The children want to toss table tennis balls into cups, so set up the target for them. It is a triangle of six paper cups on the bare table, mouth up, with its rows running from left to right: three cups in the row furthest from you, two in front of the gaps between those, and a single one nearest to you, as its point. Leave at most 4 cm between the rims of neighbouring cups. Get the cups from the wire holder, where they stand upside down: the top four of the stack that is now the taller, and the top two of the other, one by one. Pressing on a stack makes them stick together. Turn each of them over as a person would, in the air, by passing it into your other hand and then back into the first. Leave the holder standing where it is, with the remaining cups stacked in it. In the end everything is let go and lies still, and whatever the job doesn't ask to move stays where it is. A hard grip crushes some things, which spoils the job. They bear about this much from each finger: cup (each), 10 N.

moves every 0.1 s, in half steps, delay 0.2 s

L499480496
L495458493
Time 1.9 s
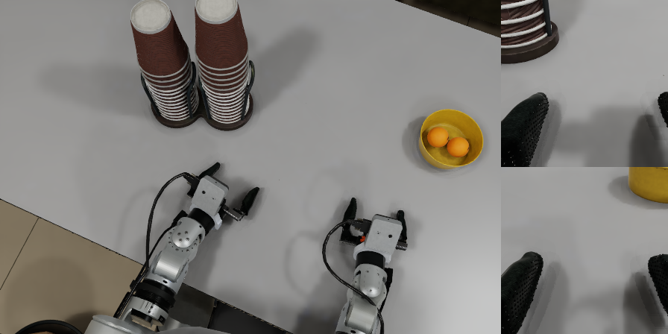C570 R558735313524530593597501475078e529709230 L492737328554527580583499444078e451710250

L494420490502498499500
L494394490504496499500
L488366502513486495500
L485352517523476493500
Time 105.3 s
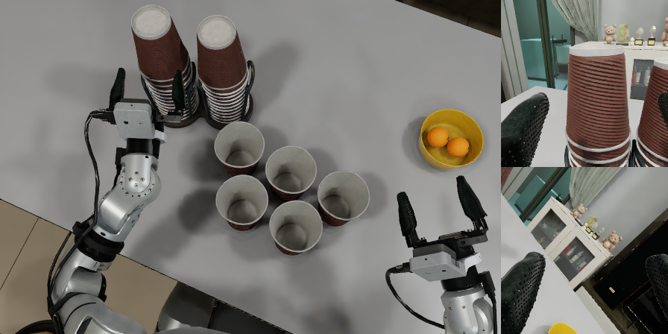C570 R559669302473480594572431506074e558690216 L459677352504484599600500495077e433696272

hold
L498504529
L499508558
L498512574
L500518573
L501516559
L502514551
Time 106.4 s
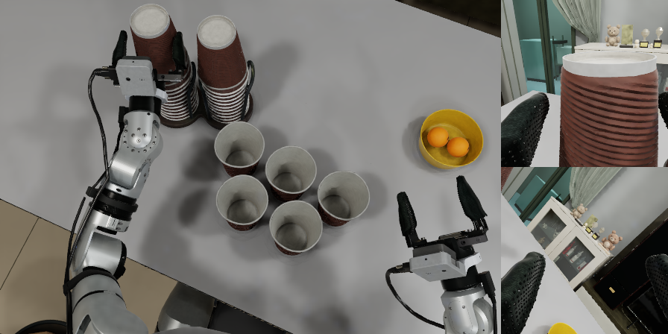C570 R559669302473480594572431506074e558690216 L458678371504484599600499496077e440692282

L509504501
L509500501
L510500498
L510500498
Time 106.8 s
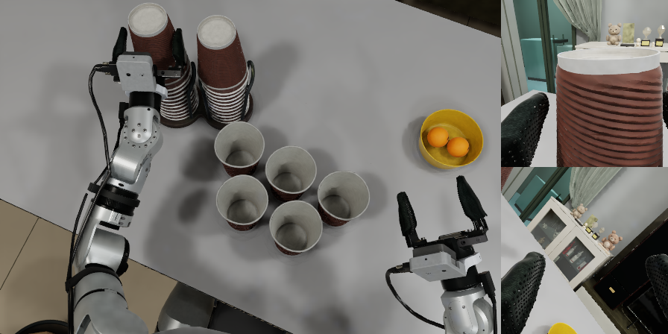C570 R559669302473480594572431506074e558690216 L458678372503484599600499496077e441691283

L508500499
L506500500
hold
hold
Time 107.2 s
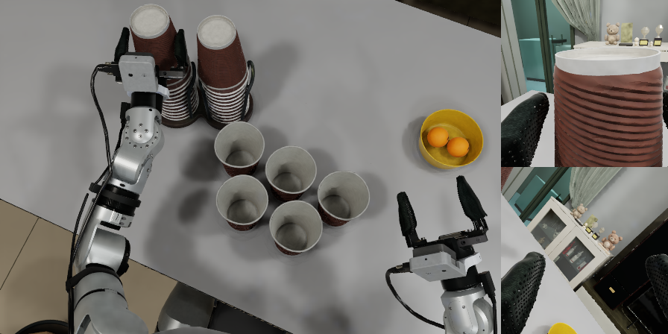C570 R559669302473480594572431506074e558690216 L459679371505484599600500495077e441691283

hold
L500498500502500499495
L500498500502500499495
L500498500500498500495
L498500501500498500495
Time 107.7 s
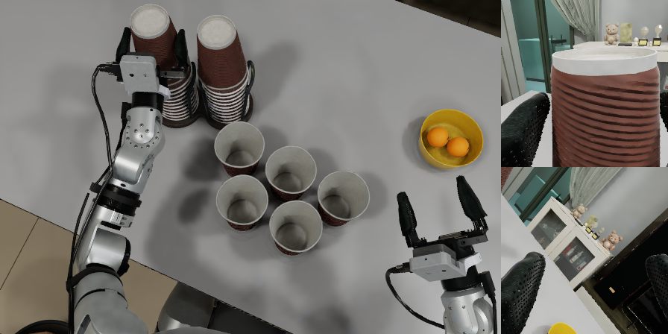C570 R559669302473480594572431506074e558690216 L459678371505484599600500495073e442691283

hold
hold
hold
hold
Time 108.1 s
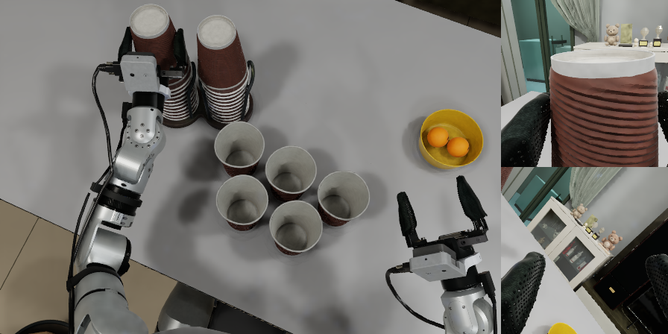C570 R559669302473480594572431506074e558690216 L459678371504484599600500496070e442691283

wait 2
L500480500
L500458500
L500412500
L497378499
L498370494
L501382491497504499500
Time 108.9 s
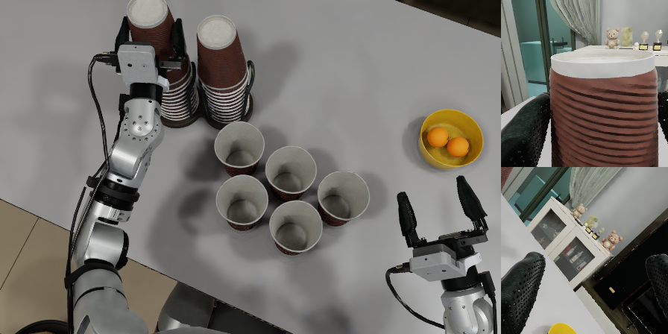C570 R559669302473480594572431506074e558690216 L459665372504483598600501496070e441686286

L511428455503518501500
L520464424510530505500
R498500501 L538490382519544505500
R498500501498498501500 L550488363528554506500
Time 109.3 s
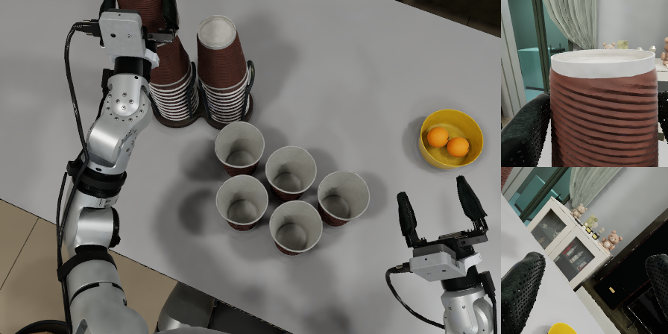C570 R559669302473480594572431506074e558690216 L460651366511482598599503489070e437681286

R480502499496488500500 L570498359534564506500
R461502498494480500500 L586498368541568506500
R431502494490464502500 L605512383543574507500
R411502491488454502500 L613530392544574509500
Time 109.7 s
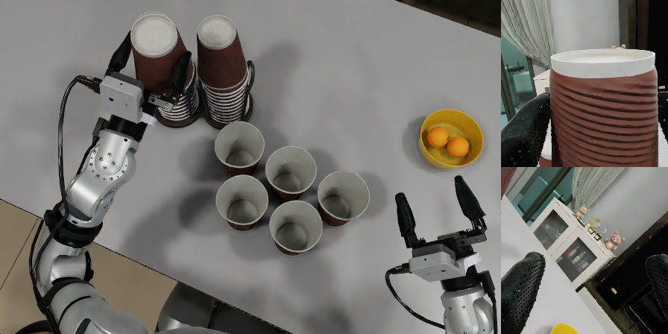C570 R557670301469482593572431511074e558690216 L471654344544469584589511457070e429690275

R401502489486448503500 L621546398543576511500
R399504487486448503500 L620558400540574515500
R398506486484446504500 L620564400541576517500
R399508487482446505500 L620566400541576517500
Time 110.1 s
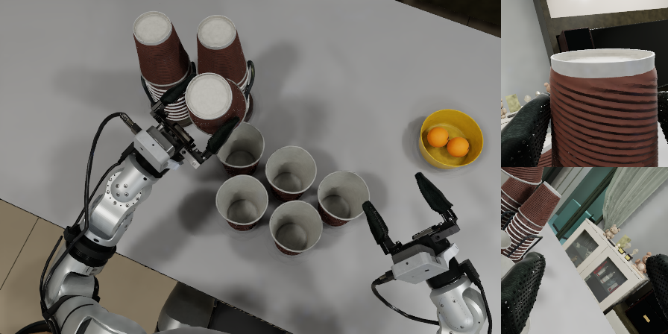C570 R541669300444487582566434535074e559689219 L492660326577455546561529427070e432696270

R403508492484452504500 L607564410535570514500
R406508495484458504500 L595562418529562515500
R418504510488472502500 L557546448517540511500
R429500521493484503500 L530530471508520505500
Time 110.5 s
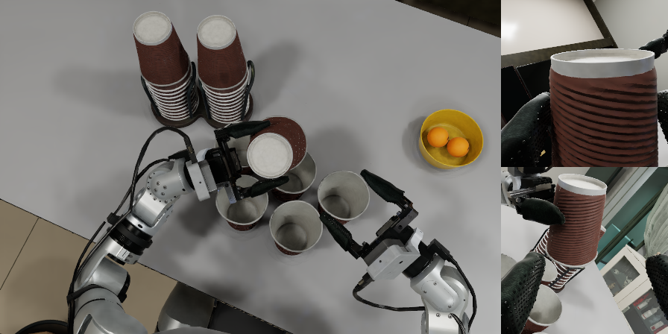C570 R525669298423492564554438557074e559688225 L512669310590456499524551418070e442699274

R442500529496494501500 L507514491501506502500
R452502527 L502502495
R464502523
R471502520
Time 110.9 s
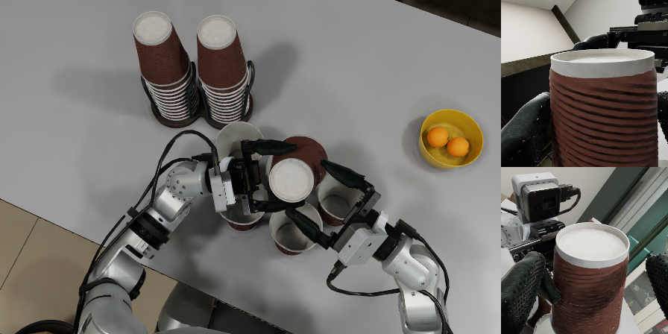C570 R514668302419491558551440562074e558689232 L516673306591460490515555418070e446699276

R482502513
R490502508
R497502503
hold
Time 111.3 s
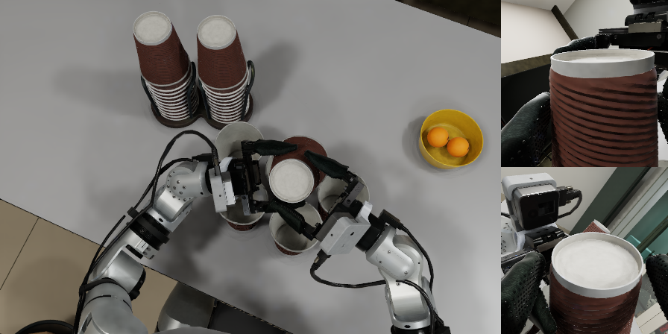C570 R510668304419492558551441563074e557689235 L516673306591459489515555418070e446699276

hold
hold
hold
hold
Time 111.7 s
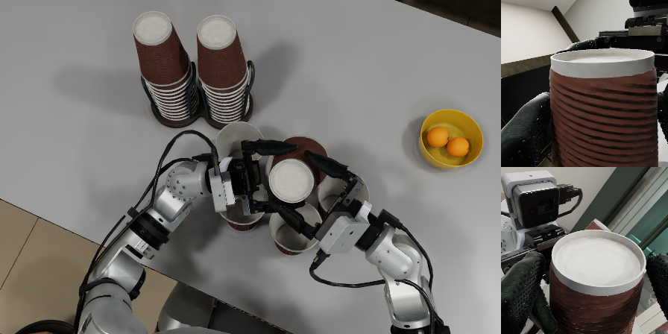C570 R510668304419492558551441563074e557689235 L516672306591459489515555418070e446699276

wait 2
R500500500500500500495
R500500500500500500495
R500500500500500500495
R500500500500500500495
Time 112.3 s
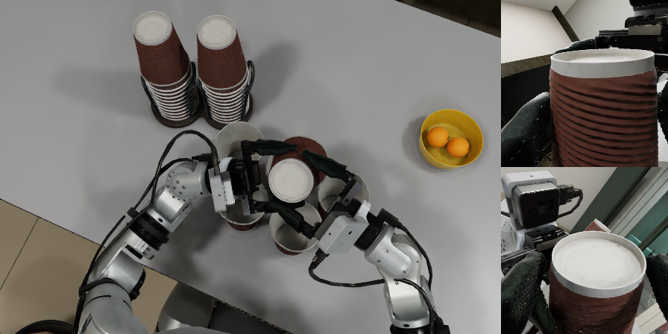C570 R510668304419492558550440563071e557689235 L516672306591459490515555418070e446699276

R500500500500500500495
R500500500500500500495
hold
hold
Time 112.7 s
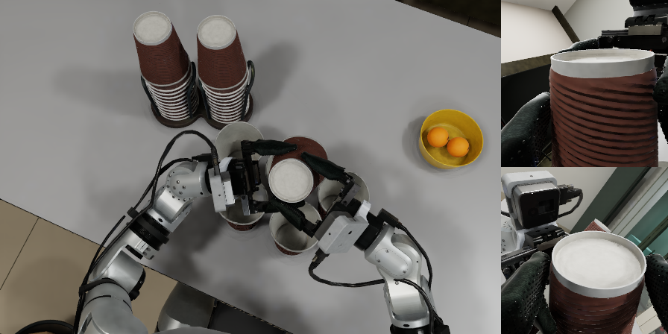C570 R510668304419492558550440563065e557689235 L516672306591459490515555418070e446699276

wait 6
L496502500500500500508
L492504501500500500508
L467510502500500500506
L445514502
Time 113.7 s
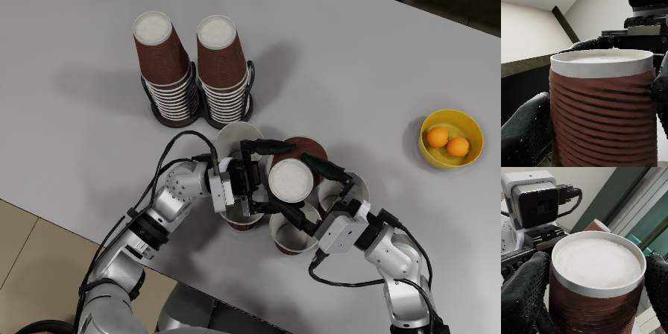C570 R510668304419492558550441563065e557689235 L516673306591459489515555418077e445699276

R500502500509500490500 L434516506495500504500
R503504501517500483500 L436512505490502506500
R503510501536502460500 L456502508477504518500
R504514500552504446500 L476494509463506527500
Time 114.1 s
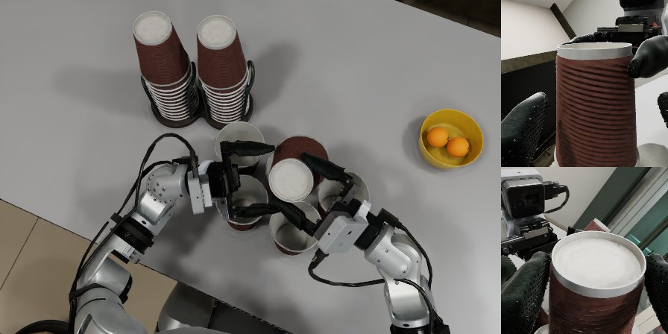C570 R510668305419493558548436560065e557689235 L506676306592462490513553416078e439698274

R504518500566504432500 L491490510455508534500
R507520502572504425500 L497492510450508536500
R507522502573504423500 L500494511448508537500
R507522502573504423500 L500492511448508537500
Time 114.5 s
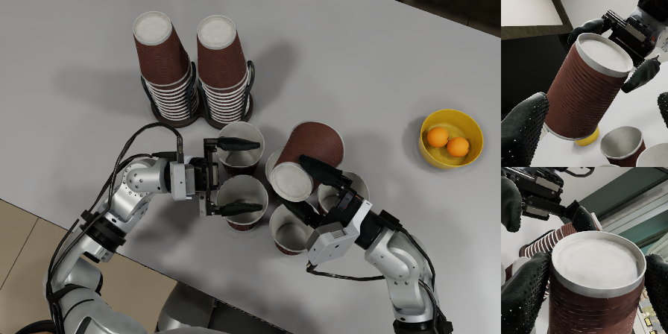C570 R511671305420502560521407531065e557688236 L502676307597478492500535406078e430691274

R510520503574504424500 L502494510448508537500
R510518503573504423500 L506494510447508540500
R511518502573506423500 L510496509447508540500
R510516503574506424500 L511498511447506540500
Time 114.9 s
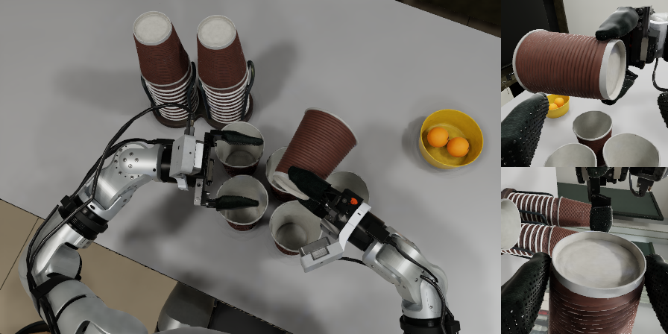C570 R512675306424511564477404488065e558687236 L503674308599497490490506401078e427681279

R510516503574504424500 L509502512447504540500
R510516503572504425500 L509502512447504542500
R510512503561504436500 L517504511453502535500
R508506503551504448500 L527506509461500528500
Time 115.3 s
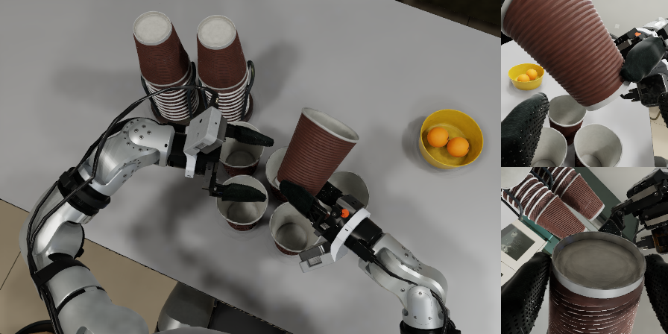C570 R513678306431513571439436453065e557689235 L506672308597517481486475404078e431673286

R505500502532504471500 L541510501476498516500
R503502501514502486500 L549508500488496509500
L549504498
L542498503
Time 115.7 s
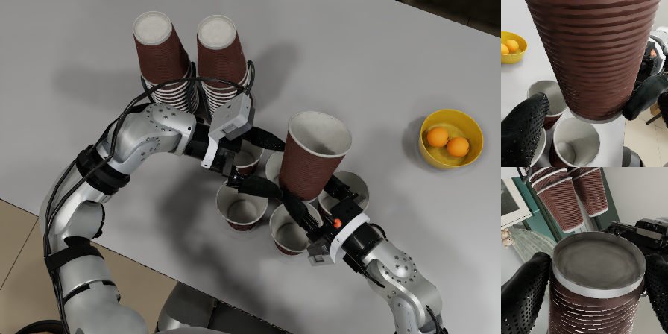C570 R514679307435512575427462443065e557690233 L513674307594525476488458410078e439669292

L530496506
Re509488495 L522494507
Re509488495 L511492506
L507492506
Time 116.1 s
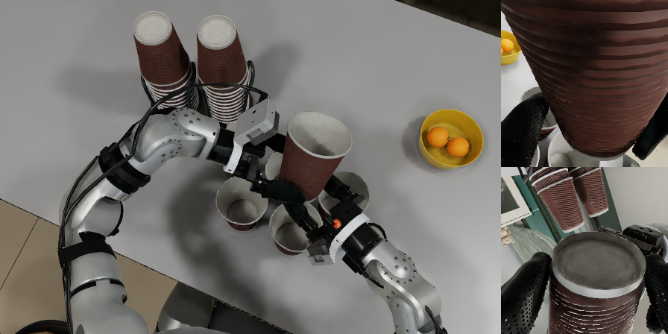C570 R514680307435513575427463443065e557690233 L519675307594526476489458410078e443670293

R496498500 L502490506
L502490506
L500490506
L500490506
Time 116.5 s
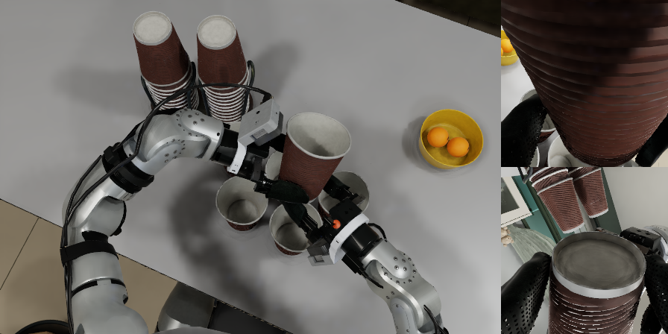C570 R514680306435512575427463443065e558689232 L520676307594526477489458410078e444670293

L500492506
L500494504
L501496502
hold
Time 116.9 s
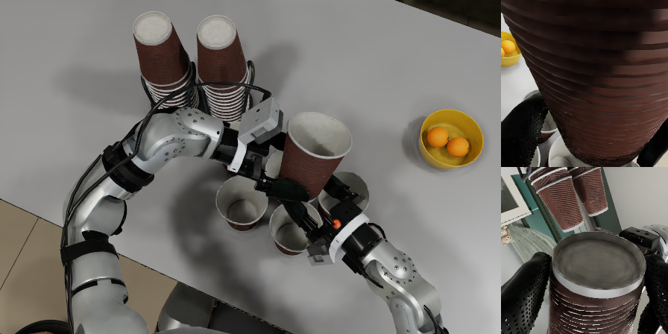C570 R514679306435512575427462443065e558689232 L520675307594525477490458410078e444670294

hold
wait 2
L500500500500500500495
L500500500500500500495
L500500500500500500495
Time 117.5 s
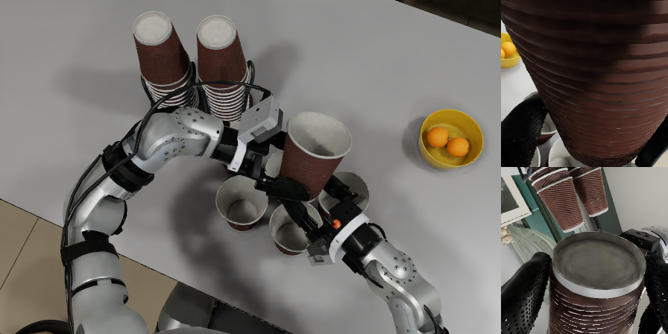C570 R514679306435512575427463443065e558689232 L520674307594525477490458410076e444670294

L500500500500500500495
hold
hold
hold
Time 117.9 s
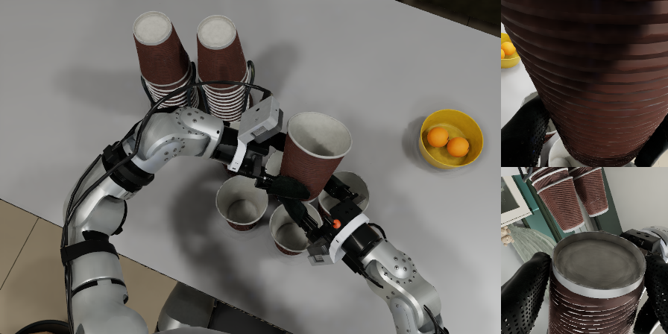C570 R514679307435512575427463443065e558689232 L520674307594525477490458410071e444670294

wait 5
R506498493500500500514
R511496485500500500514
R530490467501500502509
R545484450
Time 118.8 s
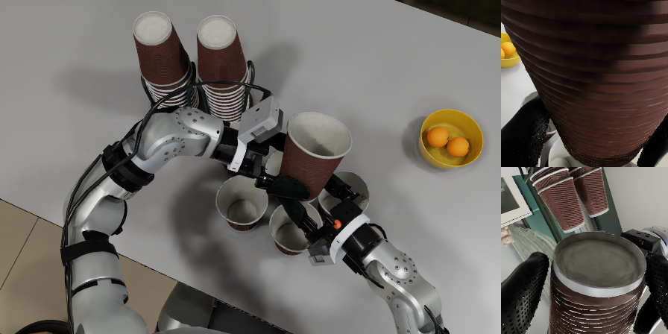C570 R515680306435513575427463443077e559688230 L520674307594525477490458410071e444670294

R573474455501508515500 L492504490504500499500
R590466467504516528500 L485508482507502497500
R624458493505532552500 L462520452515502494500
R652456510506544566500 L446526426522504490500
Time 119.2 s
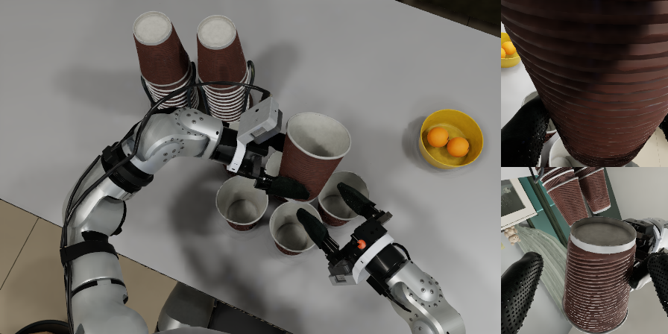C570 R525678298437509577427457446078e561686221 L519676307594526478490459409071e441672291

R659456518503548576500 L432532400531504486500
R655460518500546579500 L431526387537508484500
R611474511487528584500 L434528388538504483500
R569486506481510589500 L438530400540500482500
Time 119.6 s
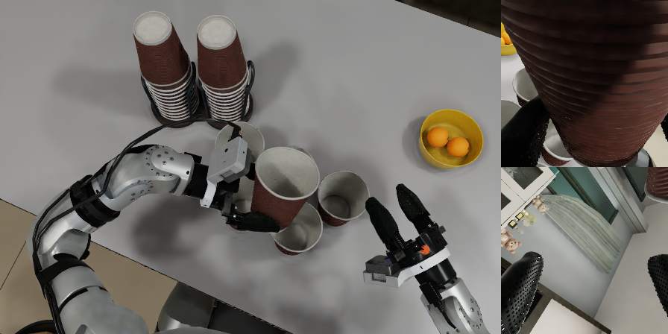C570 R550671301460488591439430463078e560688217 L506684293595525482490470405071e427677279

R528492500476492593500 L455554427538482483500
R510496498476486595500e499500498 L471574453538466488500
R503496497475484595500 L488598481533450492500
R501502497473482596500 L495618491525446497500
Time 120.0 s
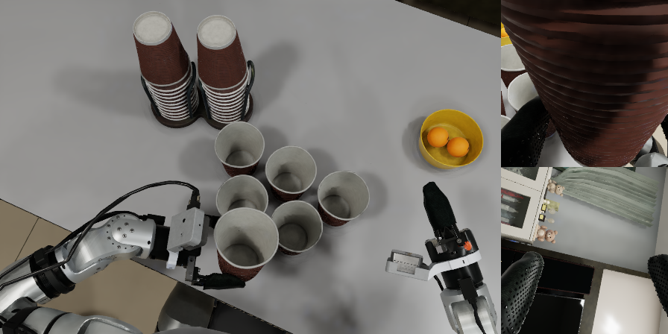C570 R558669302470482594483405476078e559689218 L496696280598520497500487401071e416682257

R501500497473482596500 L505630502515458499500
R497500499475482595500 L512636504507472502500
R497500499472482594500 L516622502501488502500
R497502499472480594500 L516608498
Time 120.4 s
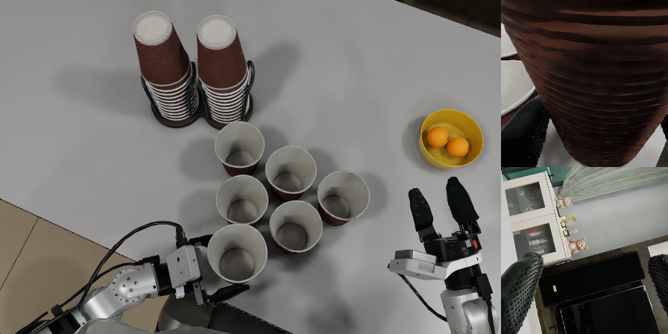C570 R559669302473481594538408492078e559689217 L496716284594517529530500405071e420693241

R497502499481486563500 L512580491
R497504499491492531500 L509558484494504500500
R497504497497498508500 L505532479494504500500
R497504497 L506516476495504498500
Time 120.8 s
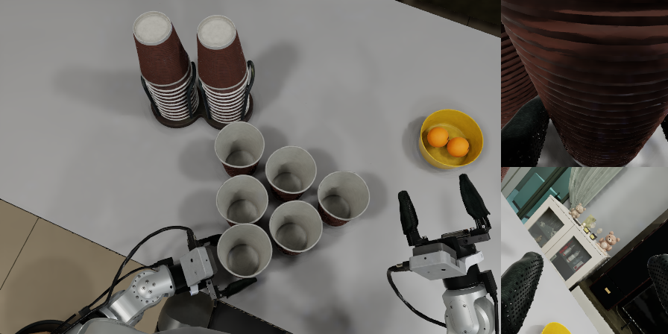C570 R559669302473480594571430506078e558690216 L498731288593518533533502406071e427700242

R497504497 L503510475494504500500
L503510475494502500500
L503510475492502501500
L503510475492504501500
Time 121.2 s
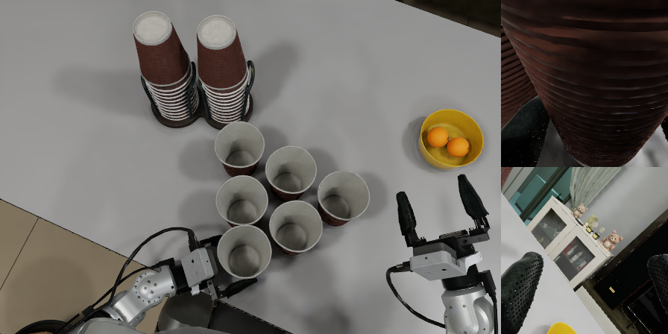C570 R559669302473481594572431507078e558690216 L498731288593516533533502406071e429701242

L504506481494502500500
L502506489
L500504494
hold
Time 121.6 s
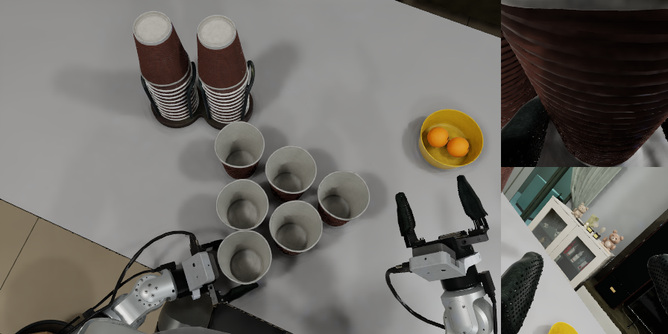C570 R559670302473481594572431507078e558690215 L499732285593517531532500405071e428701241

hold
L492500495500500500508
L484498493500500500508
L462490489502500499505
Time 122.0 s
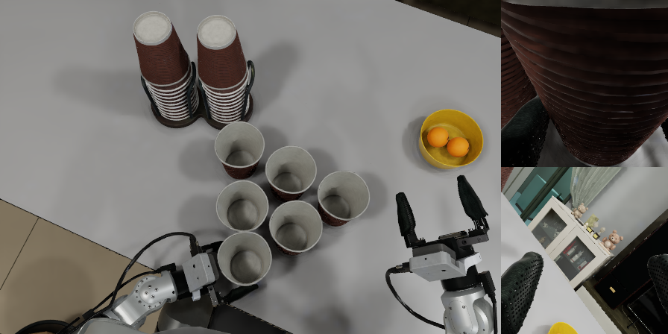C570 R559669302473481594572431507078e558690215 L498733285593518532532499405073e427700240

L446478489
L435462493504500494500
L436450501505500492500
L441430519506500493500
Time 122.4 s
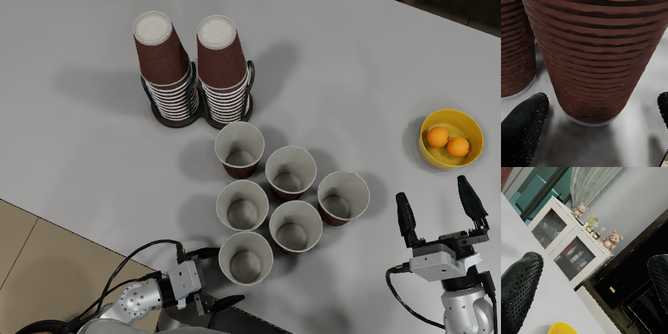C570 R559669302473481594572431507078e558690215 L489733281593521530531498405077e423695238

L446414533506498493500
L454408541506498493500
L460412541506496493500
L476438533506496493500
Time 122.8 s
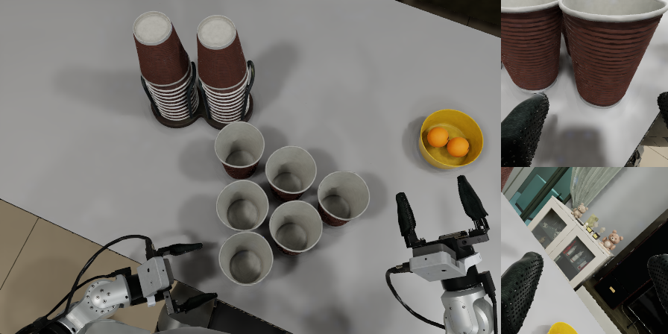C570 R559669302473481594572431507078e558690215 L479722283593521530531498405077e416687238

L489462521506498493500
L497482514504498494500
L498488511505498496500
L498488511506498498500
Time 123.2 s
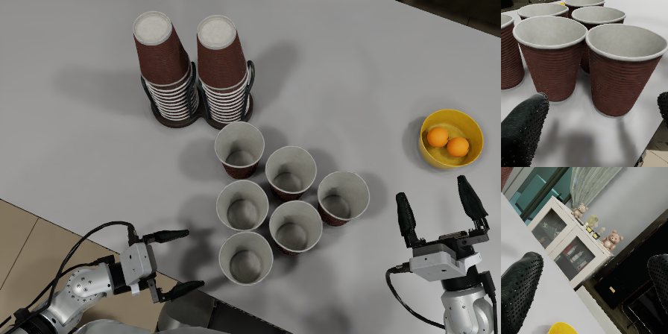C570 R559669302473481594572431507078e558690215 L476716285593519530531498405077e413681239

L497488510506498498500
L498490507
L500492504
L501496502
